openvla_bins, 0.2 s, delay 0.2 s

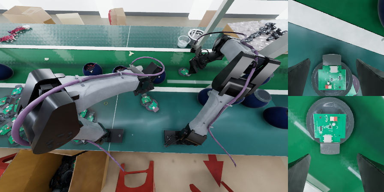R 377 -205 627, -34 1 94, 74 -61 27, 76. L -6 -42 555, -6 -10 99, 94 -35 2, 76. Camera 1145, 0 -39 -92

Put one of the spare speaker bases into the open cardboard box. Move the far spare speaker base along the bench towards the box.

125 137 140 127 128 130 223 130 137 136 130 128 129 164
